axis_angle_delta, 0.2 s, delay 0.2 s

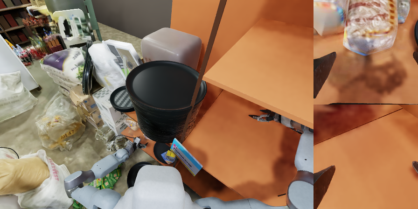R 537 -575 605, 69 42 -59, 49 -87 -5, 101. L 590 157 65, 75 -46 -47, -52 -85 0, 99. Camera -70 2 1305, 67 4 -74, 7 -100 1

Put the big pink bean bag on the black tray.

left position: 3.8 -1.6 -1.0; rotation: 0.53 0.77 -0.36 7.6; gripper: 10.0
